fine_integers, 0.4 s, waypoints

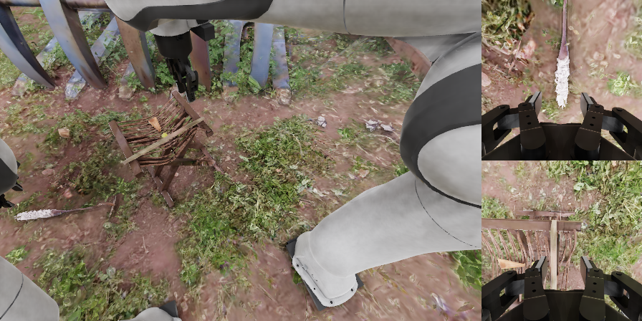R 473 -43 460, 0 3 -100, -97 -25 0, 42. L 552 603 180, 5 20 -98, -96 28 0, 50. Camera -1 -1 802, 51 -22 -83, -40 -92 0
47328,-4329,46005,-24673,19090,325,4194,55158,60328,17973,-17777,23808,1910,4970

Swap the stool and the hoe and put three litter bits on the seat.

done
